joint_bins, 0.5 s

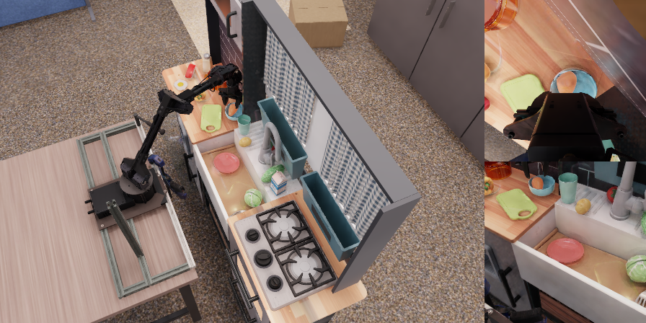R joints 25 46 -35 0 81 -20, 406 193 63, -5 -3 -100, 71 -70 -1, 37. Camera 27 -741 1214, 22 50 -84, 91 -42 -1

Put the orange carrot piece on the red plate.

128 128 128 128 128 128 176
